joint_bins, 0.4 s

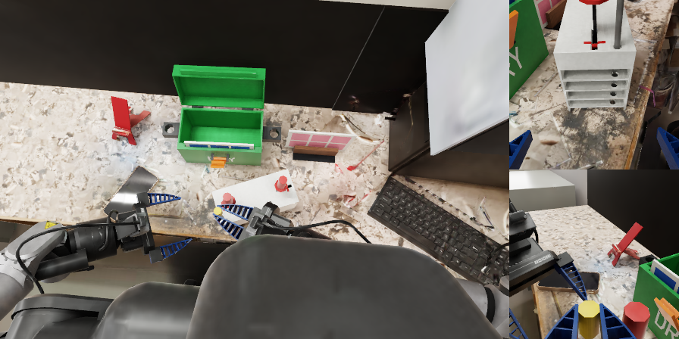R joints -20 -49 73 -126 37 13 -29, 213 95 204, 35 91 -24, 93 -36 -1, 15. L joints 20 62 -24 -95 -33 -46 41, 201 206 92, 34 -84 -41, -93 -38 1, 102. Camera 125 17 914, 26 2 -97, 8 -100 0

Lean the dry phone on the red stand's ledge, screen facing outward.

105 115 139 98 107 155 125 0 128 128 128 128 128 128 128 255
